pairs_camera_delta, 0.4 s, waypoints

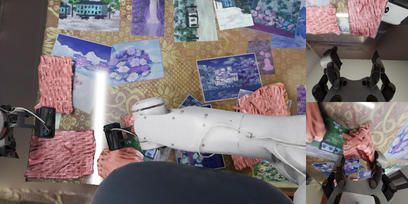R -11 50 1012, -5 2 100, -27 -96 1, 83. L -335 82 876, 0 21 98, 3 98 -21, 93. Camera 1029, 0 -21 -98

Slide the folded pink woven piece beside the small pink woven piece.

R: position x=-6 y=+9 z=-1 rotation rx=-0.2 ry=+0.0 rz=-0.1 grip=-2 | L: grip=+1
